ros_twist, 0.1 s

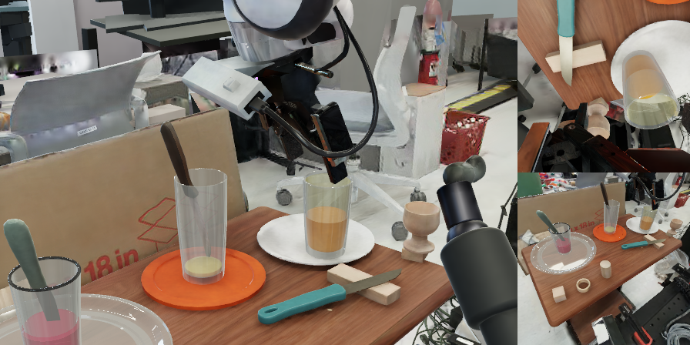R 580 -146 141, -9 -35 -93, 96 -27 0, 88. Camera 72 489 434, 65 -68 -35, -72 -69 0

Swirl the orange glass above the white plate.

twist: {linear: {x: 0.027, y: -0.023, z: 0.005}, angular: {x: 0.00, y: 0.00, z: 0.00}}
gripper: {position: 0.087}
